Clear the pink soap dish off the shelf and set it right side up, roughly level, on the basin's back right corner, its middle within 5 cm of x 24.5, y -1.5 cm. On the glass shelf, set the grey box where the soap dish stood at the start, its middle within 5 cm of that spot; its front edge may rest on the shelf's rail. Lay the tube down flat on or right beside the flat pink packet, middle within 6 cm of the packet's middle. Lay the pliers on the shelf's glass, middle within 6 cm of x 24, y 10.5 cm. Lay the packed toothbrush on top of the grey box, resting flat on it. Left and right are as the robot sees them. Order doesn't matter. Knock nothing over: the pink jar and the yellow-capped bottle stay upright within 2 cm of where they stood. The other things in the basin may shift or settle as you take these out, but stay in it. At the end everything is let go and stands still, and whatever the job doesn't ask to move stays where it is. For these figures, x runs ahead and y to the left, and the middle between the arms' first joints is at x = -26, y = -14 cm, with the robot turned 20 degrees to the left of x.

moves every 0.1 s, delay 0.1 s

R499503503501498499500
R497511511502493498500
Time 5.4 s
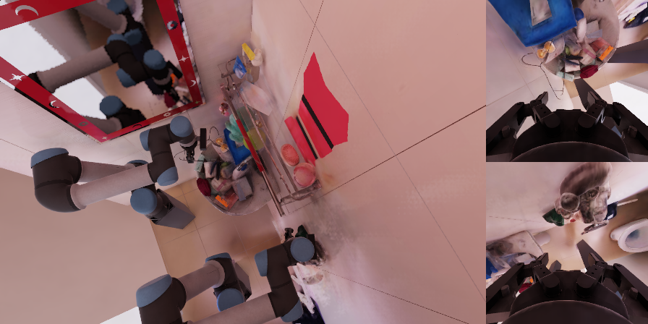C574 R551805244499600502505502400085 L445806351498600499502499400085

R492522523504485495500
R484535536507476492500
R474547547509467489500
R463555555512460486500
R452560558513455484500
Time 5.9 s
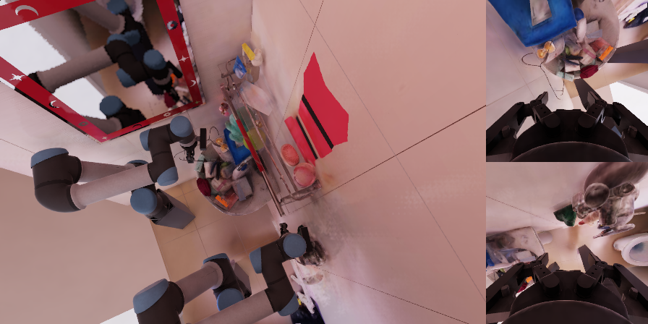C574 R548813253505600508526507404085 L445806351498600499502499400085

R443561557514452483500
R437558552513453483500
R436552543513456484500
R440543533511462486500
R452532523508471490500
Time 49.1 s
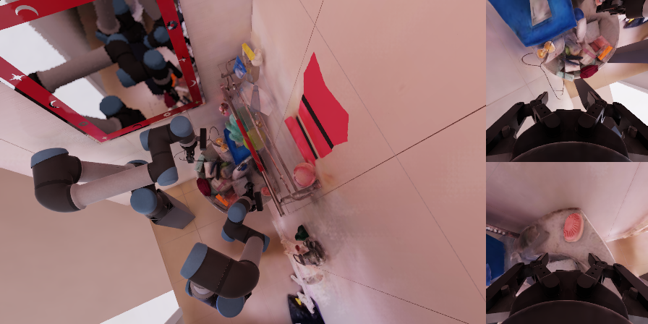C574 R519867312533583545510544411085 L445806351498600499502499400085

R474509500511529511500
R476508500511527510500
R478507500511524509500
R481506499510521507500
R483505499509518506500
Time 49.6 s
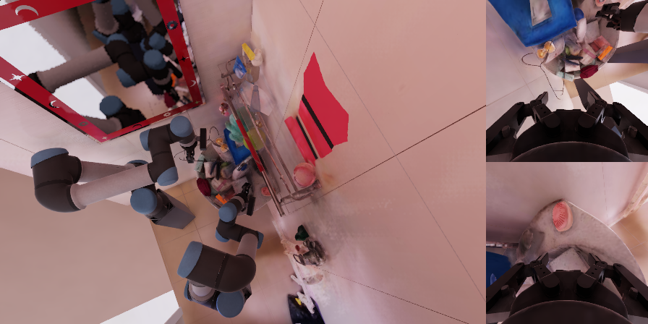C574 R512869312536582544480553418085 L445806351498600499502499400085

R487504499507515505500
R490504500505511504500
R493503500503507502500
R495502500502504501500
R497502500
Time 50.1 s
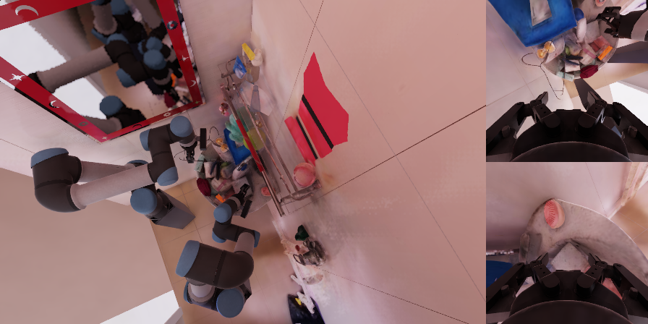C574 R509870312538581544467557424085 L445806351498600499502499400085

R498501501
R499501501
hold
hold
hold
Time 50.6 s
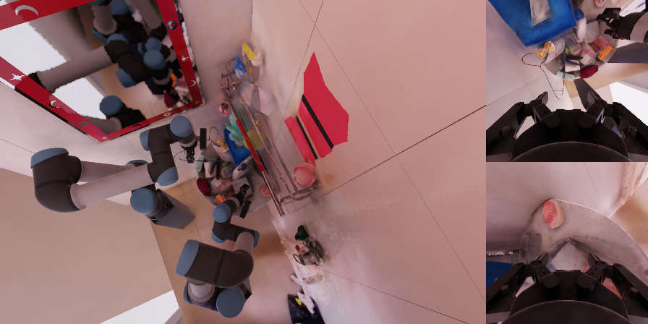C574 R508870312539581544467557425085 L445806351498600499502499400085

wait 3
R501505501
R501511502500499500500
R502517503
R502519503
R503520504
R502519504
